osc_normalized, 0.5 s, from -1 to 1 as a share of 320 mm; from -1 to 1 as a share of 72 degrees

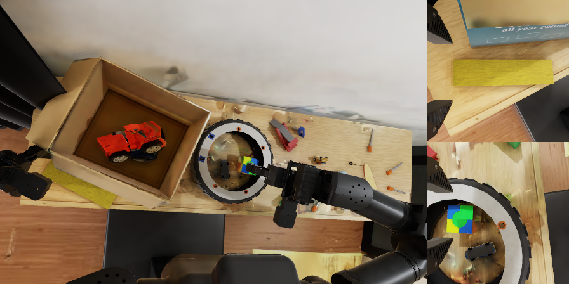R 294 -187 125, 14 -2 -99, 11 99 -1, 68. L 241 455 97, 1 -20 -98, -90 43 -10, 82. Camera 277 230 1019, 9 -27 -96, 8 -96 28

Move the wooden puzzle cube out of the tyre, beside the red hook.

[0.024, -0.130, 0.015, 0.013, 0.104, 0.046, -0.25, 0.000, 0.000, 0.000, 0.000, 0.000, 0.000, -0.52]
